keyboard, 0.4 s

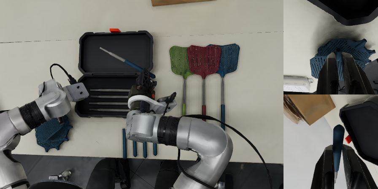R -119 707 227, 2 41 91, -50 79 -35, 12. L -395 798 146, -26 96 -12, 50 2 -86, 8. Camera 864, -17 96 23, 98 17 0

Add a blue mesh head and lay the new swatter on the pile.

R> x12 L> d15 r53 w21 i8 e11 j6 x8
